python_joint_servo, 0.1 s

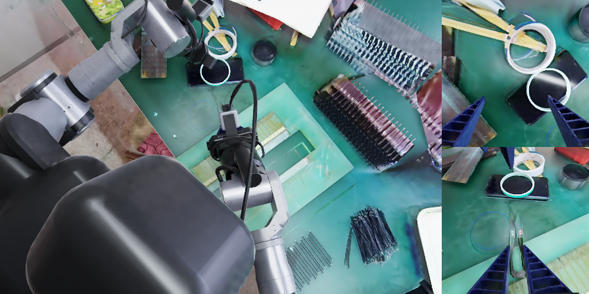R joints -26 -13 50 -91 -20 43 -91, 354 128 36, 42 64 -64, 84 -55 0, 23. L joints -23 32 -3 -92 27 85 70, 438 320 59, 35 2 -94, 13 -99 2, 96. Camera 124 -61 1057, 17 15 -97, 67 -74 0
right.servo_j([-0.448, -0.221, 0.866, -1.588, -0.341, 0.757, -1.587])
right.gripper.move(0.023)
left.servo_j([-0.405, 0.552, -0.049, -1.613, 0.479, 1.488, 1.229])
left.gripper.move(0.096)

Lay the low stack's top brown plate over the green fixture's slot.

right.servo_j([-0.516, -0.175, 0.932, -1.520, -0.344, 0.742, -1.554])
right.gripper.move(0.010)
left.servo_j([-0.425, 0.571, 0.014, -1.538, 0.485, 1.517, 1.168])
left.gripper.move(0.097)
